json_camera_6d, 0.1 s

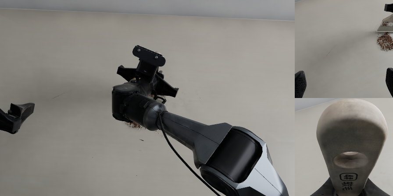R 22 -70 813, 31 -35 88, 91 39 -16, 19. L -284 3 591, 27 -22 94, 91 37 -18, 99. Camera 835, 0 -44 -90
{"right": {"position": [0.022, -0.070, 0.813], "rotation": [0.285, -0.853, -0.438, 0.907, 0.387, -0.163], "gripper": 0.019}, "left": {"position": [-0.284, 0.003, 0.591], "rotation": [0.305, -0.904, -0.301, 0.912, 0.368, -0.180], "gripper": 0.099}}

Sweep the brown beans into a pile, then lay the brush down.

{"right": {"position": [0.021, -0.059, 0.808], "rotation": [0.312, -0.884, -0.349, 0.900, 0.392, -0.189], "gripper": 0.000}, "left": {"position": [-0.284, 0.003, 0.591], "rotation": [0.306, -0.903, -0.300, 0.912, 0.369, -0.180], "gripper": 0.099}}
